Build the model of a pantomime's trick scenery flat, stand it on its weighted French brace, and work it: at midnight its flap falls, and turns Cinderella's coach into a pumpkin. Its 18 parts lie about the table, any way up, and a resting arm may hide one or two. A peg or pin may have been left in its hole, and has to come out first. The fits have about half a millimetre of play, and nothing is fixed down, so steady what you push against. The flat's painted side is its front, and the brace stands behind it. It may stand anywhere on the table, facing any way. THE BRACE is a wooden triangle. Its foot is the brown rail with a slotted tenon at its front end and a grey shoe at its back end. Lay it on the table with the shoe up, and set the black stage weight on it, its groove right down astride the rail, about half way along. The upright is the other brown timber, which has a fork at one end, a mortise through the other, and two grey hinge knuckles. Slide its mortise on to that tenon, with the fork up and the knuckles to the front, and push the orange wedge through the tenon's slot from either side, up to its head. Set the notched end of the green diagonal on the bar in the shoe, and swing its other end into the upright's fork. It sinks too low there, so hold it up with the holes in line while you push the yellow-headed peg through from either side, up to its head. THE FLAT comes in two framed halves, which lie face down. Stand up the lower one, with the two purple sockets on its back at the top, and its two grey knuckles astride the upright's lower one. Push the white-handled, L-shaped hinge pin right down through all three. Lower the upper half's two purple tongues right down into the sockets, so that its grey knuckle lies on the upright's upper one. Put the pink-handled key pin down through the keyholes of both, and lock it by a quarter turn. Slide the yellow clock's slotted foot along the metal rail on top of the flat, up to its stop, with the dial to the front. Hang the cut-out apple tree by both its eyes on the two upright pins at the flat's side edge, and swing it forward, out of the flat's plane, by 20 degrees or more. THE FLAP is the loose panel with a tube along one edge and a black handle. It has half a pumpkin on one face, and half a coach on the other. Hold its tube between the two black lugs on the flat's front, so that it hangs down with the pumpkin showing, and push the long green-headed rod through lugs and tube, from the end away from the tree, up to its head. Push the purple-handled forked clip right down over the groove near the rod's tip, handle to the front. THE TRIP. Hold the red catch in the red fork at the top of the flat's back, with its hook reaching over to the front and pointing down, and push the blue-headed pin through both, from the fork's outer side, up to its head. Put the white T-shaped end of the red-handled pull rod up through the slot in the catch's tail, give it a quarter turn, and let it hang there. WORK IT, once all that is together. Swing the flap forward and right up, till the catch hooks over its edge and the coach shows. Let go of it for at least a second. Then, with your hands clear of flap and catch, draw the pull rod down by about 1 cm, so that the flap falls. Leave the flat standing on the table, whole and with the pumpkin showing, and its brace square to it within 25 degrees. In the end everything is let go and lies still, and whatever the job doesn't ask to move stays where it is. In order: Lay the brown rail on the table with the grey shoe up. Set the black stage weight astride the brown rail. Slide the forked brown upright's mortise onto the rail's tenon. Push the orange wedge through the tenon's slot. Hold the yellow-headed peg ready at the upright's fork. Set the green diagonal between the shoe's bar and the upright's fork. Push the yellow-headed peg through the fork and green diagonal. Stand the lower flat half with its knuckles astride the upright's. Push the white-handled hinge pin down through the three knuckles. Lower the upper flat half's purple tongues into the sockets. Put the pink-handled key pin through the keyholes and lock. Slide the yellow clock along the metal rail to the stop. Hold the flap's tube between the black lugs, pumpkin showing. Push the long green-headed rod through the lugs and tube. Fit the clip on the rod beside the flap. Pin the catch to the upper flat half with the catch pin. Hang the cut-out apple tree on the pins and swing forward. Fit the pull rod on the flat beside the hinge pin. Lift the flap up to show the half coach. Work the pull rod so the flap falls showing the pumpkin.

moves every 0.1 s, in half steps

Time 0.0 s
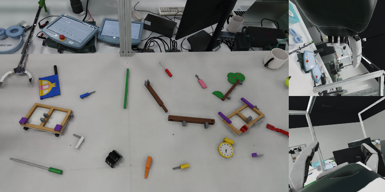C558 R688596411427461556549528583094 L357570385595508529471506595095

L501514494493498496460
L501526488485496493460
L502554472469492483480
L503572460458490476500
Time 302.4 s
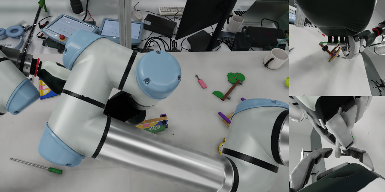C558 R461635314417543466523583550023 L460635316531565430577526559013

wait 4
R513494505
R525488508
R538480515
R544478516
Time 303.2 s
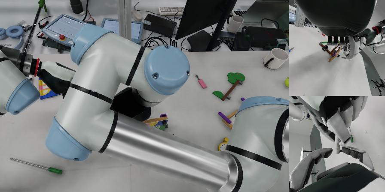C558 R465633315417544466523583550023 L460635316531565430577527559013

R539480517
R532484511
R517492506
R508498502
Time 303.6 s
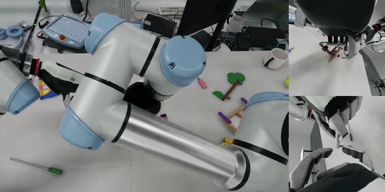C558 R471630317417544466523583550024 L460635316531565430577527559013

hold
hold
R505498507500504500500 L508508512498494500492
R509496516 L515516526496488499492
R513494523502508500500 L534532549488472497492
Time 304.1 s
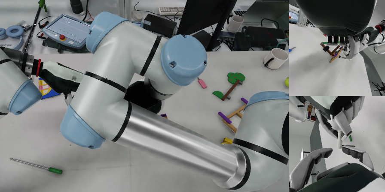C558 R472629319416544468524583550024 L461637319535564431573527562013

R513494525504508501500 L550540561482460498492
R511494523504508501500 L565548564470448497492
R511492523502506500500 L571548557462442497492
R516490530502508500500 L571552549455440498492
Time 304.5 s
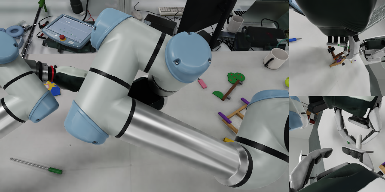C558 R474628323415544472526582550024 L472646330558549435551541576013

R521490535504512501500 L566552544455440500492
R534482559508518502500 L561554538457444500492
R546472578509524504500 L558552536459444499492
R564458605513532505500 L557544521465454500492
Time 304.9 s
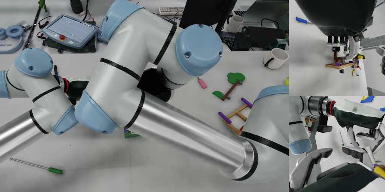C558 R480624335411543485531581551024 L483656337579533449523562575013

R575450613515538506500 L557536509469460499492
R586442620517540506500 L559522495480476499492
R589440615517540508500 L556512490488484499492
R588442602517534508500 L555502486496494499492
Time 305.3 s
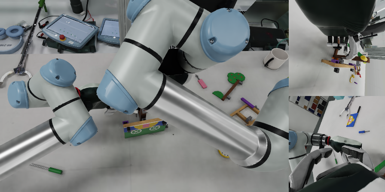C558 R495614356409540512540577550024 L492660336587527458511571570013

R580446590515532507500 L553500483
R565456568513524505500 L542498487
R553462555509520504500 L528498492
R537472535507514504500 L513498497
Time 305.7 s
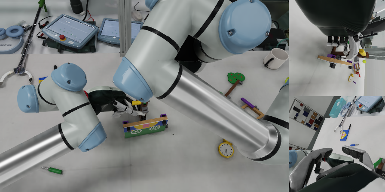C558 R507606368411535528545574549024 L499660334587527459511571570013

R531478527505510503500 L507498497
R515490514503506503500 L504498499
R508496508 L504498499
L504498499
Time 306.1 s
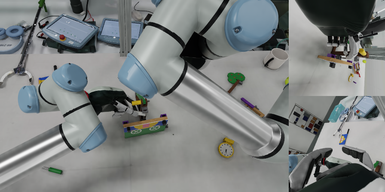C558 R509604370411533532546574549024 L499660334587527459511571570013

L504498499
hold
hold
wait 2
L500500500502500502492
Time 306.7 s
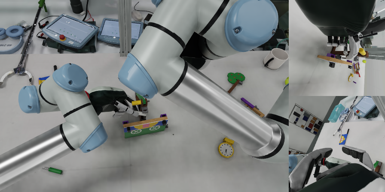C558 R509605370411533532546574549024 L499660334587527459511571570013

L500504500503498503492
L500506500505498503492
L498506498505496503492
L494506499
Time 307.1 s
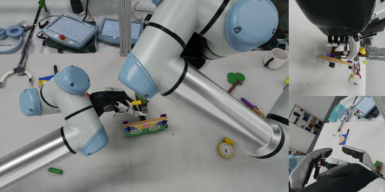C558 R509605371411533532546574549024 L500660334587530461509569572013

L496504499
L496504499
L496504499
L498502500
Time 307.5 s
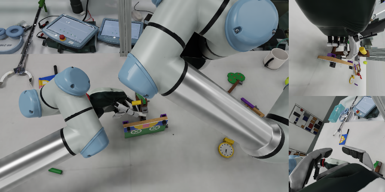C558 R509605371411533532546574549024 L499661334587530461508569572013

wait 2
L500502500
L500502502
L500504502500498502492
L500504500
L500506500
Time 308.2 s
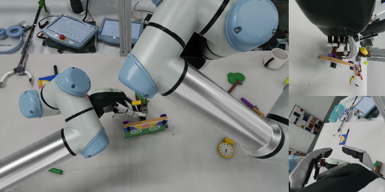C558 R509605371411533532546574549024 L499662334587531462507569572013

L502506500
L502508500
L500510500
L500510500
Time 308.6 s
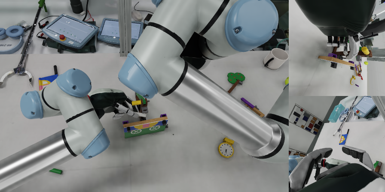C558 R509605371411533532546574549024 L499663334587531462507569572013

L500512500
L500508500
L500504500
hold
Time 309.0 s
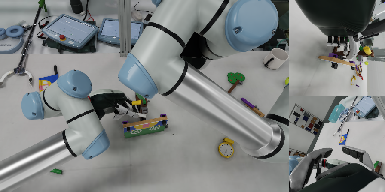C558 R509605371411533532546574549024 L499664334587531462507569572013

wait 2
L502500500499500504492
hold
L502500498501500506492
L502502500
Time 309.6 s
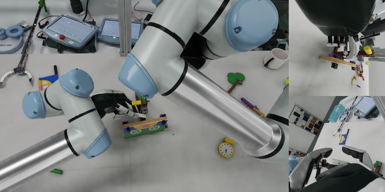C558 R509605371411533532546574549024 L499664334586533462505569572013

L502508500
L504510499
L502510498
L500510500
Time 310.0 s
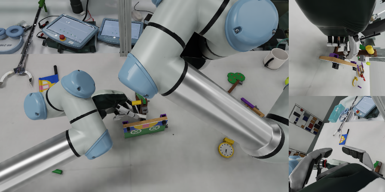C558 R509605371411533532546574549024 L500666334586533462505569572013

L500512500
L500510500
L500506500
hold
